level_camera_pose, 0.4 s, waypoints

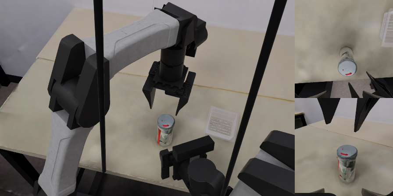R 77 663 337, -33 26 91, 94 2 34, 73. L 46 551 413, 0 100 1, 95 0 -31, 68. Camera 738, 0 78 63, 100 0 0
R519666334467526591594502534073 L512638353500600501595500469068

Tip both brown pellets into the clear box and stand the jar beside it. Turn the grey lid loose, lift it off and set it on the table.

R521668333468529590594499534073 L511639353498600499595501469069
